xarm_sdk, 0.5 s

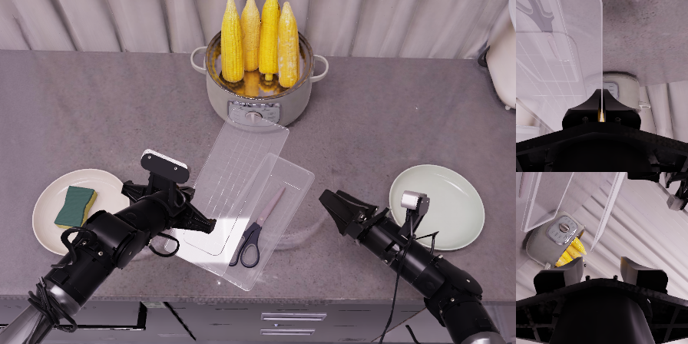R 324 -139 217, 72 69 -8, -38 49 78, 52. L 355 111 169, 65 -30 -70, 43 90 2, 1. Camera 16 -8 856, 49 -1 -87, 0 -100 1
right.set_servo_cartesian([324.2, -138.5, 217.3, 95.8, 38.3, 137.2])
right.set_gripper_position(519)
left.set_servo_cartesian([354.9, 111.3, 169.2, 178.7, 45.5, 153.7])
left.set_gripper_position(11)

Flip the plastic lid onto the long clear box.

right.set_servo_cartesian([311.6, -111.7, 224.0, 92.7, 33.2, 142.6])
right.set_gripper_position(520)
left.set_servo_cartesian([359.1, 72.1, 206.9, 179.7, 56.8, 147.4])
left.set_gripper_position(0)
